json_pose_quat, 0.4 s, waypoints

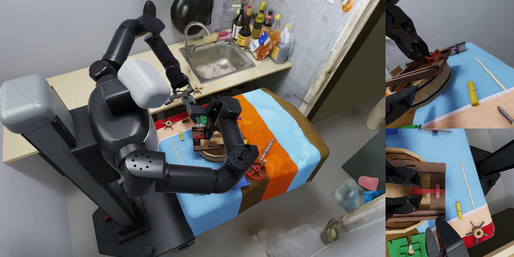R 356 38 109, -23 10 -97, 33 94 1, 16. L 351 110 121, 2 -89 -46, 42 42 -80, 92. Camera 32 -555 1146, 23 53 -82, 92 -40 0
{"right": {"position": [0.356, 0.038, 0.109], "rotation": [0.125, -0.167, -0.978, -0.029], "gripper": 0.016}, "left": {"position": [0.351, 0.110, 0.121], "rotation": [0.121, 0.179, 0.835, -0.506], "gripper": 0.092}}

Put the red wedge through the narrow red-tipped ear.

{"right": {"position": [0.353, 0.039, 0.109], "rotation": [0.127, -0.165, -0.978, -0.029], "gripper": 0.031}, "left": {"position": [0.350, 0.110, 0.121]}}
